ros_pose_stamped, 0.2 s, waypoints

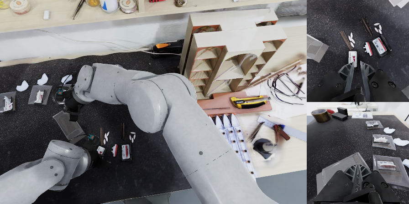R 449 251 38, 1 67 -74, 100 -1 0, 0. L 255 128 34, 24 -14 -96, -51 -86 0, 15. Camera 97 -43 769, 42 -6 -90, -15 -99 0
right_pose: {position: {x: 0.4492, y: 0.2505, z: 0.0380}, orientation: {x: -0.663, y: -0.655, z: -0.256, w: 0.255}}
right_gripper: {position: 0.0000}
left_pose: {position: {x: 0.2551, y: 0.1284, z: 0.0337}, orientation: {x: 0.955, y: -0.262, z: 0.133, w: 0.035}}
left_gripper: {position: 0.0152}

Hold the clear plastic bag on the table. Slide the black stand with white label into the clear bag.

right_pose: {position: {x: 0.4474, y: 0.2506, z: 0.0321}, orientation: {x: -0.662, y: -0.659, z: -0.254, w: 0.252}}
left_pose: {position: {x: 0.2535, y: 0.1273, z: 0.0191}, orientation: {x: 0.955, y: -0.261, z: 0.135, w: 0.041}}
